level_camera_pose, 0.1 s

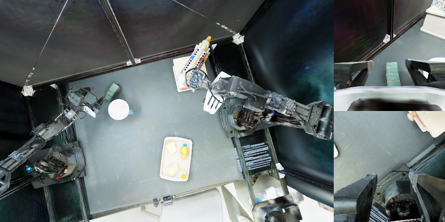R 172 733 122, -11 99 3, 46 3 89, 39. L -321 863 170, 53 45 72, 80 0 -60, 58. Camera 1002, 0 100 9, 100 0 0
R543683281489599503546503589039 L420716292553545572580500440058

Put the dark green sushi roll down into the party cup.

R544685276489599503531501595040 L421724293560540569575501434058
